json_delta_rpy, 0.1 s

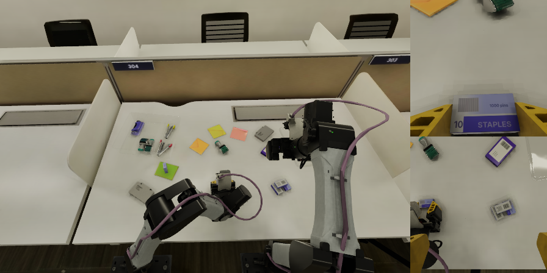R 280 -273 308, 45 1 -90, -1 -100 -2, 94. L 318 -77 19, 86 4 -51, 5 -100 1, 49. Camera -82 -7 858, 62 0 -78, -2 -100 -2

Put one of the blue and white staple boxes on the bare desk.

{"right": {"position": {"x": 0.7, "y": -1.5, "z": -7.3}, "rotation": {"roll": -0.5, "pitch": -0.6, "yaw": -2.0}}, "left": {"position": {"x": -0.1, "y": 0.2, "z": 2.0}, "grip": 0.85}}
